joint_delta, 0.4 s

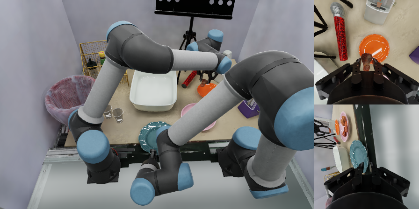R joints -85 -76 130 -129 -135 202, 8 74 64, 72 -14 -68, -67 13 -73, 22. L joints -240 -52 75 -113 -90 -25, 477 -251 107, 0 0 -100, -57 -82 0, 37. Camera -386 72 867, 67 -3 -75, -5 -100 -1

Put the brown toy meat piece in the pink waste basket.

R500500500500500500499 L646349609541500554463
